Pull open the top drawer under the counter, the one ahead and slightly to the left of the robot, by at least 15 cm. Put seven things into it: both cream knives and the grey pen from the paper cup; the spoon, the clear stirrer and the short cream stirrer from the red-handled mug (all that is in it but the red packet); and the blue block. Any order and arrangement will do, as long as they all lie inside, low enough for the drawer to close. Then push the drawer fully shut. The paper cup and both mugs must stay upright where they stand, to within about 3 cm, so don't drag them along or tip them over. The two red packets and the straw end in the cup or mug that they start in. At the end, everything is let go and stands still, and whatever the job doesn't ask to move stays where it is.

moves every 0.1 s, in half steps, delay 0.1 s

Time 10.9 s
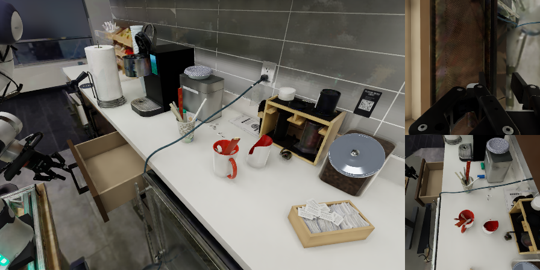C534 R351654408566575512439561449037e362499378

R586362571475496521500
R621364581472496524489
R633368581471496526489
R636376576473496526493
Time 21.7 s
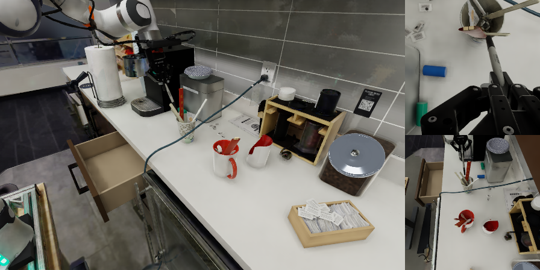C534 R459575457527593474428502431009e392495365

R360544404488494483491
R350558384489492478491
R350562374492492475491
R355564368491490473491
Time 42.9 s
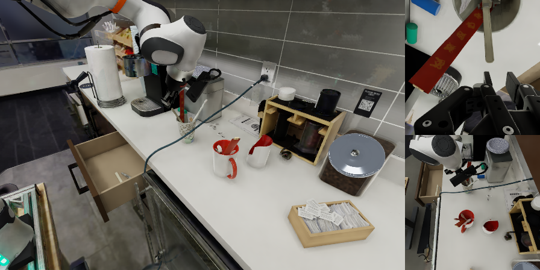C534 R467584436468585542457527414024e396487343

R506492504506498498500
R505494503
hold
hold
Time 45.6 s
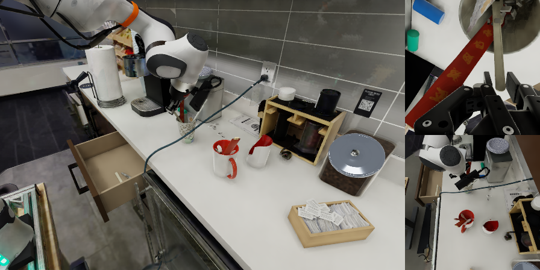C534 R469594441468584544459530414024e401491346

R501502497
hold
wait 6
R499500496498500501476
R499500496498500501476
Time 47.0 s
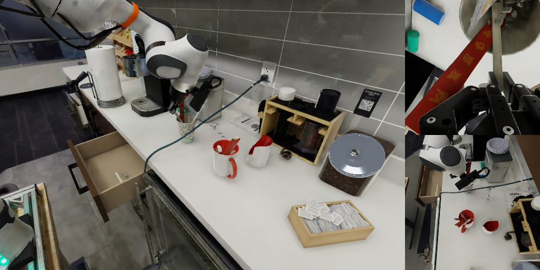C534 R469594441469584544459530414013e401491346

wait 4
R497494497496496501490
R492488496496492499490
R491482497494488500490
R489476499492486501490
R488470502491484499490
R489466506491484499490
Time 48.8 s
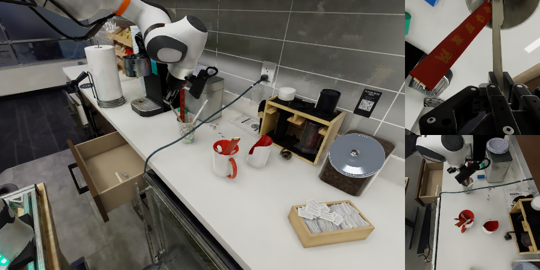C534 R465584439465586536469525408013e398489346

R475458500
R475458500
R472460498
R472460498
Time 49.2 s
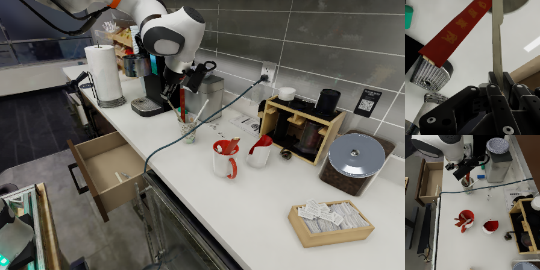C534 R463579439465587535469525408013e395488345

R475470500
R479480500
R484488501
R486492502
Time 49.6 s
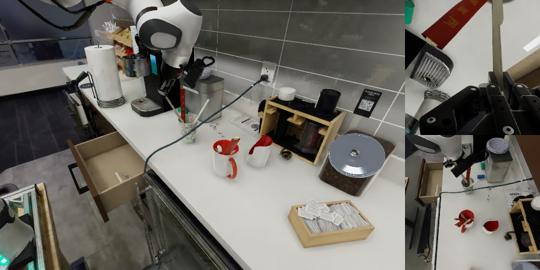C534 R462576438465587535469525408013e393487344

R486494502
R489494504
R490494503
R494494502
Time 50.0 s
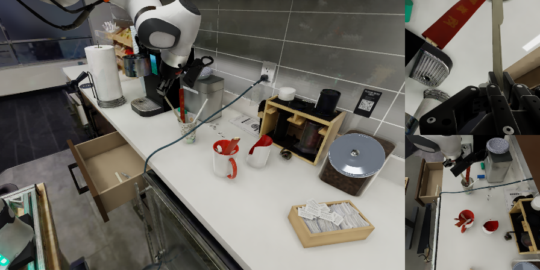C534 R460576438465587535470524408013e393486344

R498496501
hold
hold
hold
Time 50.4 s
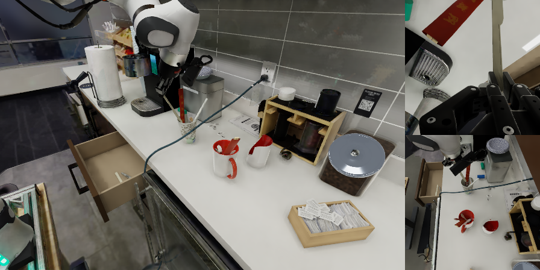C534 R460575438465587535470524408013e392486344

hold
R493480498
R484458495
R474430491
R467408488
R448430496489504491490
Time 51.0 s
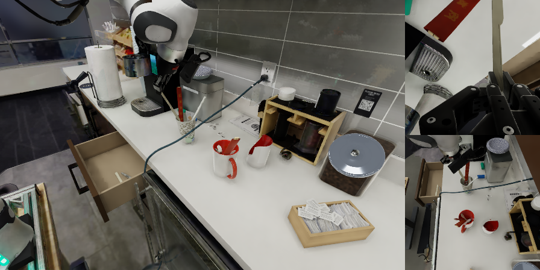C534 R456569438464587535470524408013e388484342

R432462505478506484490
R403522519460510473490
R378570526447512465490
R368604528442516456490
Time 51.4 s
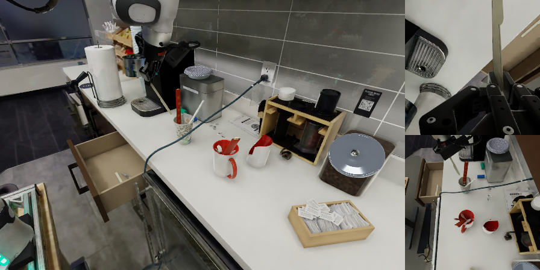C534 R443566440471593522467512406013e380482342

R367620524443520453490
R377626508449526453490
R387630494458530455490
R398634482465536457490
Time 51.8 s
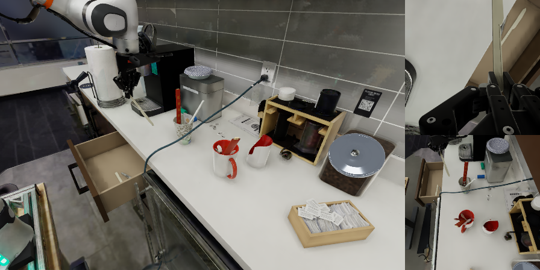C534 R420584442491599494456491411013e374481344

R402638477472538459490
R404642474476540459490
R402644477480540462490
R403646481482538464490
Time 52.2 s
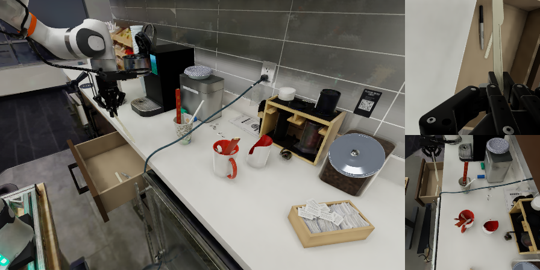C534 R403604435508597476436486424013e373483349

R405648486483536466490
R422654498486532469490
R435660506487528473490
R458662513488522476490
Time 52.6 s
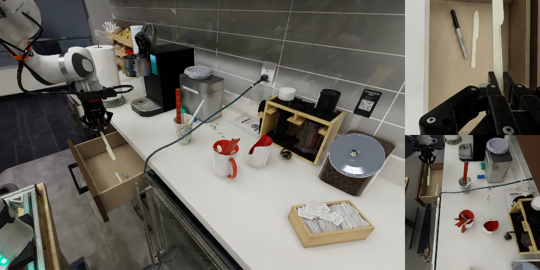C534 R389624428518591463421491439012e379488360

R476664522491518480490
R491662532492514482490
R500662538493510483490
R502654539495508485490
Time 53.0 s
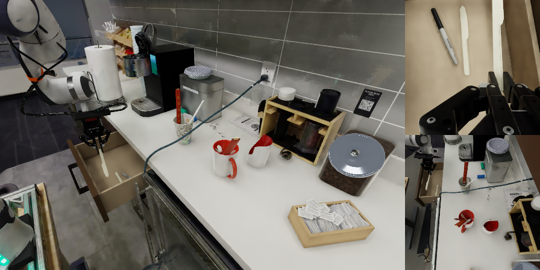C534 R385643426523587456416495446012e385499373

R504650539496506487490
R503626537499502490490
R503606537502498493490
R503570537504496494490
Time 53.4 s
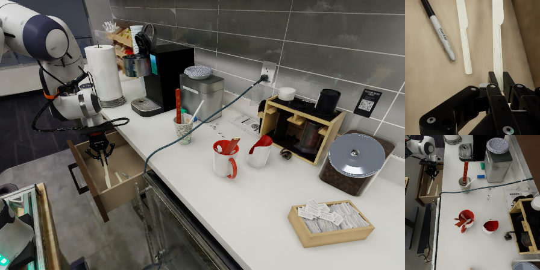C534 R385663426525583451413497451012e389513386

R503544535505496496490
R503524535505496496522
R504516532505494496522
R505514528505494496521
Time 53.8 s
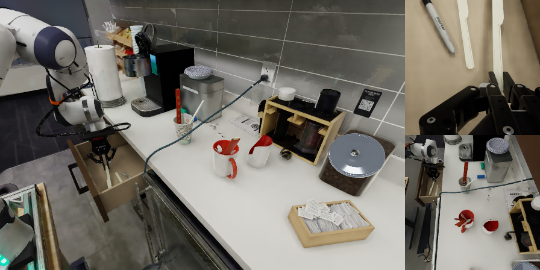C534 R385667428525583450413497452022e389518389

R504514524505494496511
R502514518503496497500
R500512513
R498510507
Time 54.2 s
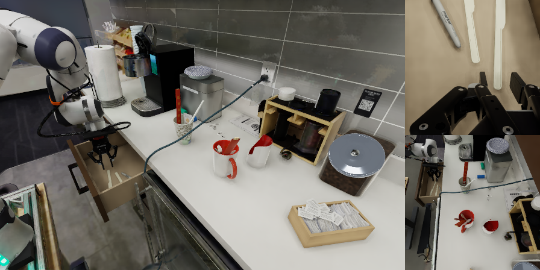C534 R386668430527583452414499450034e389518390

R501506504
hold
hold
hold
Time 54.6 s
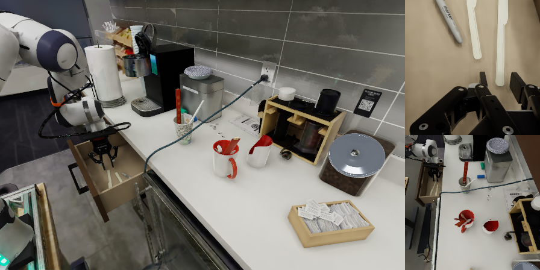C534 R386669431528584453414500450034e388520391

R499496498
R499496498
R499496498
R499496498
R499496498
R499496498
R499496498
R499496498
R499496498
R499496498
R499496498
R499496496
R499498496
R499498496
R499498496
R499500496
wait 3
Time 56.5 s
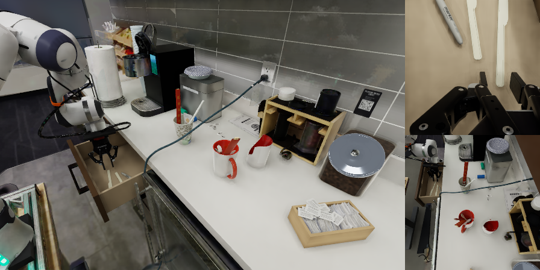C534 R386669431528584453414500450034e388518390

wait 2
R498476501505506496500
R498450501508512491500
R500406500513524483500
R501370497517534476500
R519342486521546468500
R536326474523556461500
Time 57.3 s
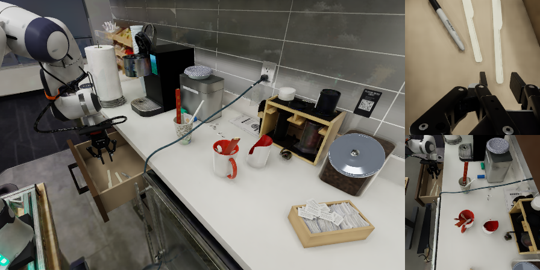C534 R386656433529585456408512463034e386509384

R570344457526566458500
R597366444530572457500
R623396431531576459500
R634418428531578461500
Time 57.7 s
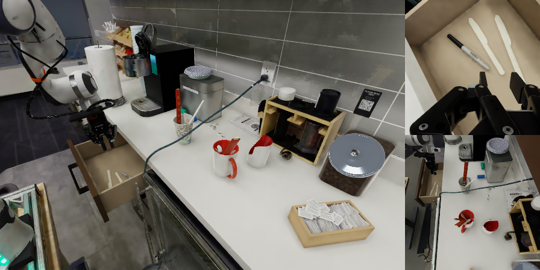C534 R399634428533585459407536497034e381495370

R635430431534578462500
R633436436536578461500
R633436443538578461491
R634436446537576459491
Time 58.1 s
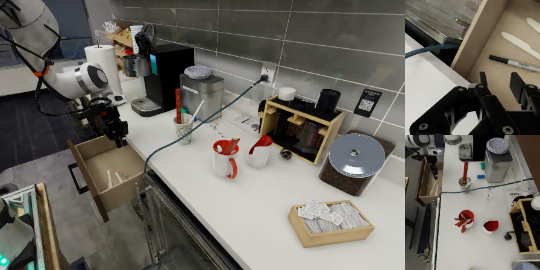C534 R421625418533585459423549540031e380488358

R637434450537574459494
R639434449537574457500
R639434449539572458500
R638434447539572458500
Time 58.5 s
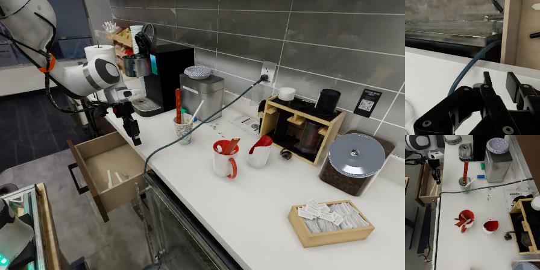C534 R439617411534585461451552570025e380484351

R638434445542570459500
R635434442543570459500
R632434441548566459500
R629434438550564459500
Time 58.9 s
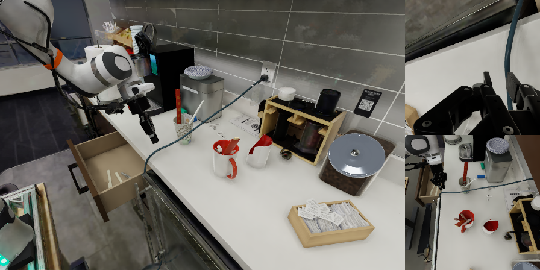C534 R462606401539586467496537593025e379482342

R626434434554562460500
R623434431556562459500
R618434430559558460500
R616434429559556460500
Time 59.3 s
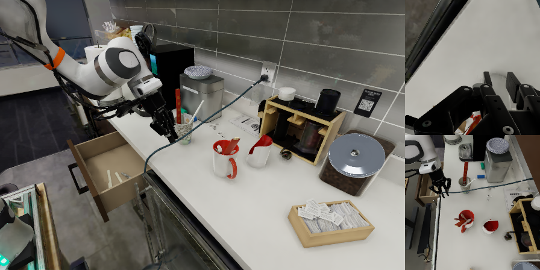C534 R479598392546586477528511595025e377480336

R610436431557554461500
R606438432555552463500
R595446442550546467500
R585452450543540471500
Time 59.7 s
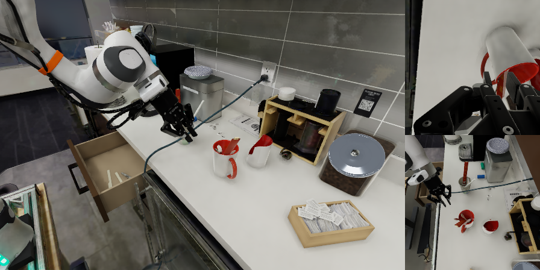C534 R497587379558580488554472580025e376479330

R573472464533532477500
R566488477526524483500
R552496492515516489500
R542502501508508493500
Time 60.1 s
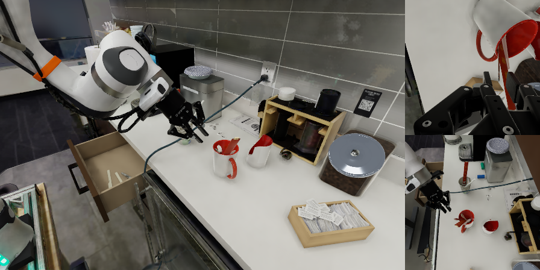C534 R504584373564576492561456566025e376479329

R535504505503504495500
R532504509
R532502507
R529502505
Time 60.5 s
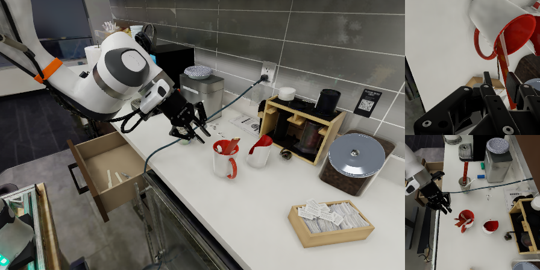C534 R505584374565576492562454564025e377479329

R527502504
R520504502
R511502503
R504500501
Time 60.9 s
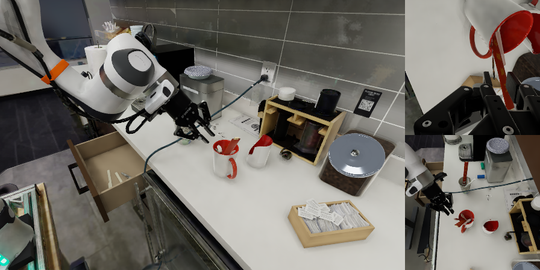C534 R508585374565575492561454564025e380480331

hold
R496496499
R494496500
R493496498
R493496498
R493498498
R493498498
R493498498
R493498498
R493500498
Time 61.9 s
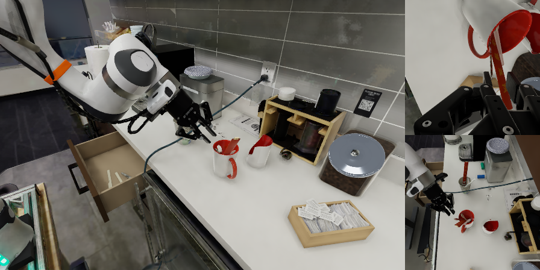C534 R509584374566575492561453564025e380480331

R493500498
R496502499
hold
hold
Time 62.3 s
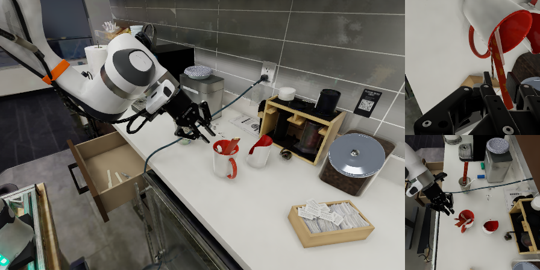C534 R508584374566575492561453564025e380480331

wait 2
R511510501
R521520502
R532530500502500499500
R540540502
R547542504
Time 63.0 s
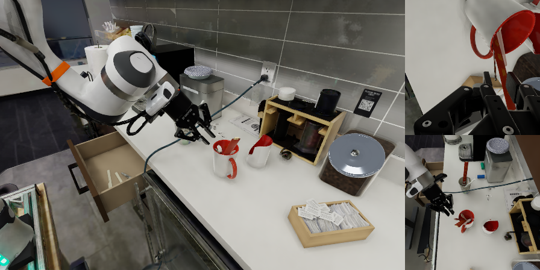C534 R509586373566575492561453564025e382481331

R552542504
R552538504
R548534506
R539524504
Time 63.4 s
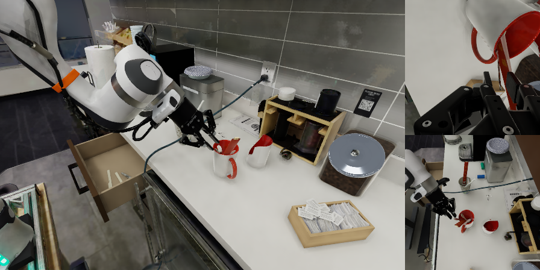C534 R512591373566575492561453564025e386482333

R533516504
R527510504
R525506505
R522506503
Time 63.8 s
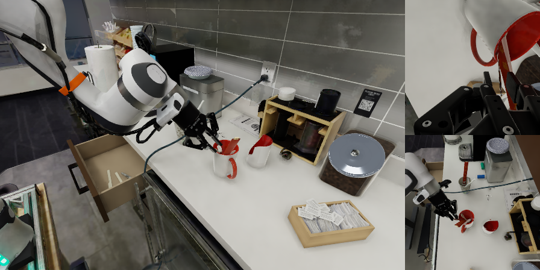C534 R514592373566575492561453564025e389483335

R520506504
R518508503
R513506502
R508504504499500498475
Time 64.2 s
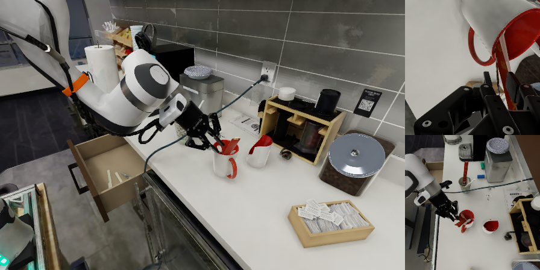C534 R516593373566575492561453564025e390483335

R501500504499500498475
R499498503500500500479
R496496501500500500489
R497496499
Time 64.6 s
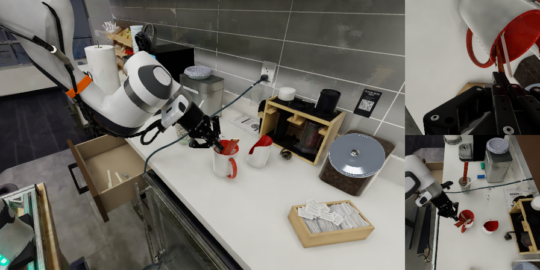C534 R517594374566575493561453564003e391484336

R497498499
R497498499
R497498499
R497498499
R497498499
R497498499
R493480490
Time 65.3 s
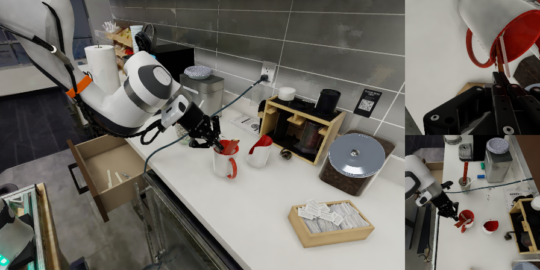C534 R517594374566575493561453564003e391484335

R489464480
R485446471
R478434463
R469416455
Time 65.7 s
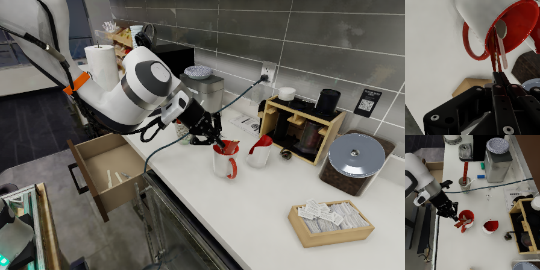C534 R518588372567574493560451563003e387482333

R463402451
R460390446
R457386444
R457402451
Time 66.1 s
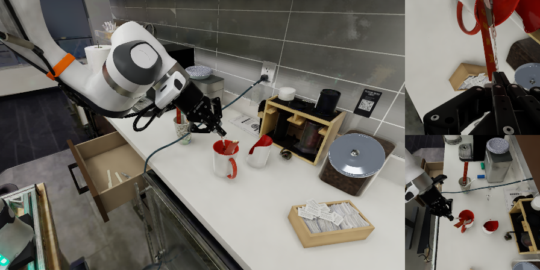C534 R516571366568573493560450563003e378480328

R459422458
R465460476497500505498
R470488486498500507498
R475508495498500507498
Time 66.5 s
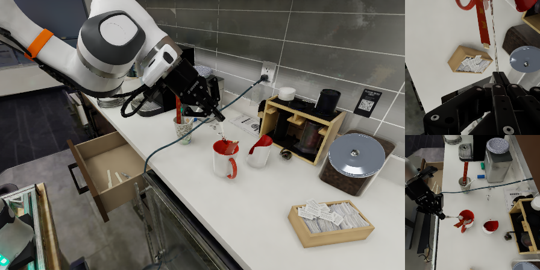C534 R514560361569572493559450563003e369478324

R480516498498498507498
R485514499498498507498
R485512499498498507498
R489508499
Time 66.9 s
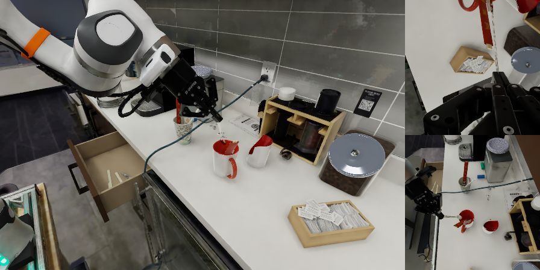C534 R512561361568573493560451563003e368478323

R491502499
R496500499
hold
hold
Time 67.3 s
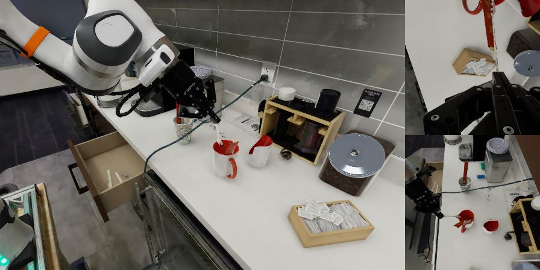C534 R511562361566575492561453564003e368478322

hold
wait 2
R490484501496498501498
R482470504494494502498
R459482524483482505498
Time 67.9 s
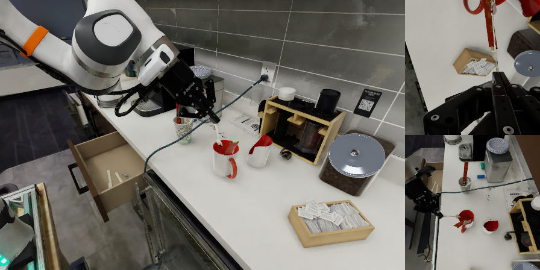C534 R510561361566575492560454565003e367478322

R439500545475472508498
R413530568464460514498
R393550585457450516498
R381560595449444518498
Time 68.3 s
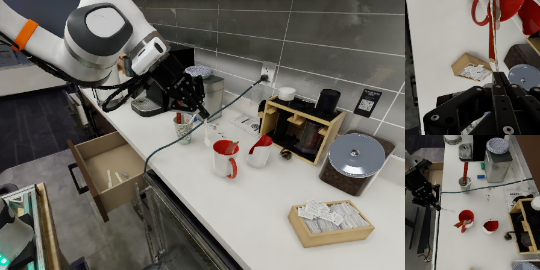C534 R500563370562578492550469581003e363478320

R376562599445440518498
R374560599443438518498
R377560600443436518498
R379558600443436518498
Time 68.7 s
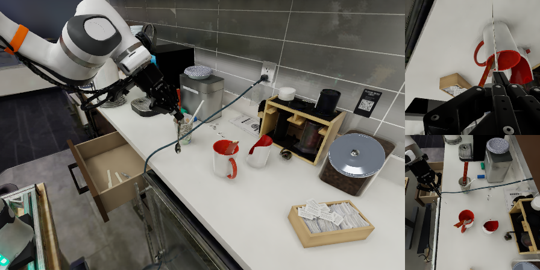C534 R480573386557581488523498597003e361478320

R381560599441436519498
R384564602441436519498
R389568605442436521498
R393572604443434520498
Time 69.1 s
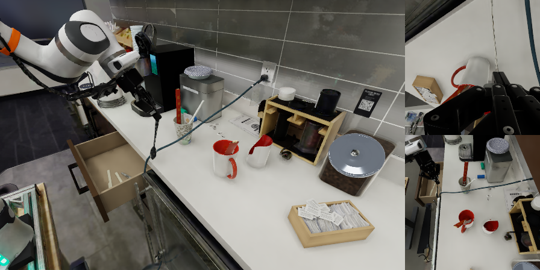C534 R459582400553583482488528595003e362478324

R399572604443434520498
R407572601445434520498
R408574601446434522498
R411578596446434522498
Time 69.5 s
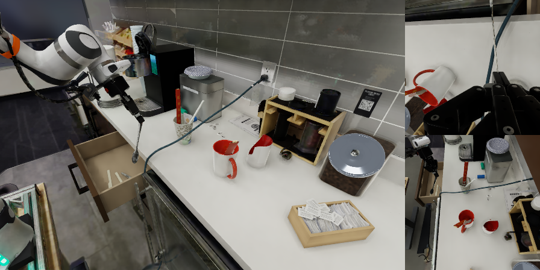C534 R441593412552582477454550574003e366479332

R412580593448434521498
R414584586449432523498
R415586582450432522498
R417588575451432524498
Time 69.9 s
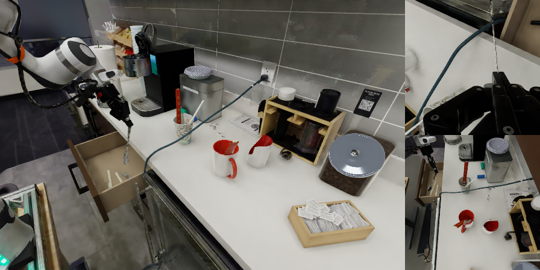C534 R426604422552581474427558537003e370481344

R418590572453430524498
R420590570453430524498
R419592568455430523498
R421592567455428523498
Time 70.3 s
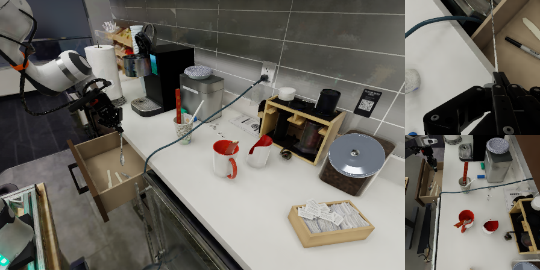C534 R411616429550582472414551494003e373485355

R421592569457428522498
R422592571456426520498
R423594573456426520498
R423596573458428520498
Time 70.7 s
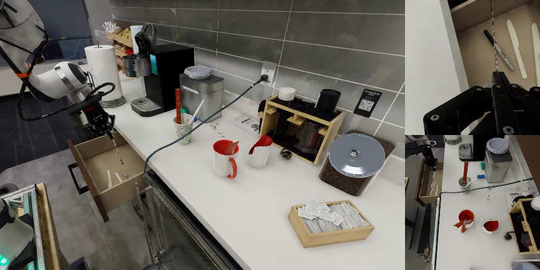C534 R398628434550582471419533452003e375491367

R425598573459430522498
R447614563464438520498
R465630555468444517498
R487640544473456515498
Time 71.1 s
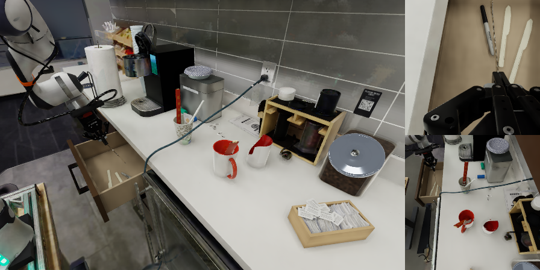C534 R387642439550581471437511423003e377501379

R499646536479464513498
R505628534488476508498
R507608536496484506498
R503574537503492503498
